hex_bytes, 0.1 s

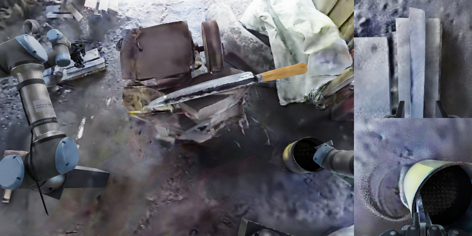R 535 1199 110, -15 98 10, -94 -17 29, 8. L -809 1365 764, -1 100 -1, 25 0 -97, 42. Camera 1431, -13 96 26, 99 14 0

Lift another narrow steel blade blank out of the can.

8028037F1800800800FF380080080080080080084B
